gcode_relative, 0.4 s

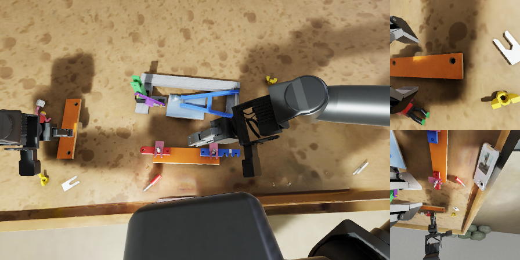R 315 -24 221, 0 79 -61, -8 61 79, 25. L 438 444 68, 26 -3 -97, 11 99 0, 79. Camera 146 -2 848, 30 -4 -95, -11 -99 0

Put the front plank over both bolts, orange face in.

T1 G91 G1 X0.0 Y0.0 Z0.0 A0.0 B0.0 C0.0 S25.7
T2 G91 G1 X2.5 Y1.2 Z-7.0 A0.0 B-0.1 C-0.2 S79.7
